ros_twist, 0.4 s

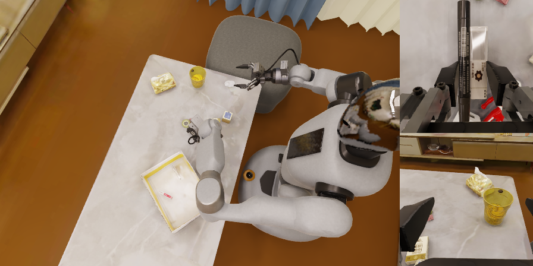R 381 -352 264, 95 14 -28, 14 -99 -1, 98. L 485 -76 39, 24 -15 -96, -51 -86 1, 32. Camera 361 324 1360, 8 -30 -95, -96 -29 1

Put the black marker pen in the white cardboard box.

right_twist: {linear: {x: 0.000, y: 0.000, z: 0.000}, angular: {x: 0.00, y: 0.00, z: 0.00}}
right_gripper: {position: 0.098}
left_twist: {linear: {x: -0.017, y: 0.115, z: 0.184}, angular: {x: -0.27, y: -0.19, z: -0.31}}
left_gripper: {position: 0.000}
